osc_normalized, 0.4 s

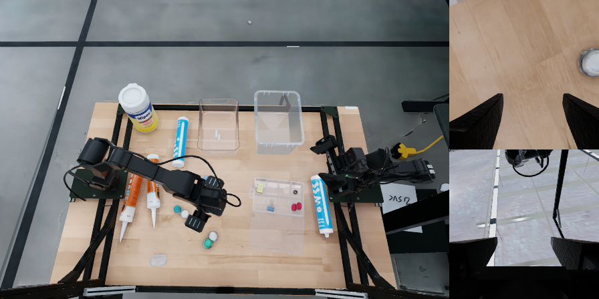R -13 -258 326, -5 85 53, -99 -13 10, 80. L -106 56 90, -8 -32 -95, -91 41 -6, 48. Camera -289 9 1040, 40 0 -92, 1 -100 0

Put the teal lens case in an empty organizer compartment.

[0.000, 0.000, 0.000, 0.000, 0.000, 0.000, -1.00, -0.015, 0.272, -0.064, 0.200, -0.071, -0.074, -0.20]
